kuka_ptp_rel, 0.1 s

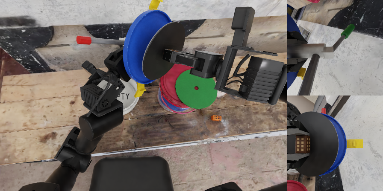R joints 62 -107 -96 -121 -170 34 -39, 412 -111 449, 53 70 -48, 38 -70 -60, 42. L joints -26 2 -32 -135 119 -32 55, 486 -23 389, 80 -60 4, 25 40 88, 30. Camera 151 -4 865, 33 -6 -94, -2 -100 5

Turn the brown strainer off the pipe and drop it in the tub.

R: PTP_REL {A1 -0.03, A2 0.06, A3 -0.03, A4 0.01, A5 -0.01, A6 0.08, A7 0.02}
R: GRIP(30.3)
L: PTP_REL {A1 0.00, A2 0.00, A3 0.01, A4 0.00, A5 0.00, A6 -0.05, A7 0.00}
L: GRIP(0.0)
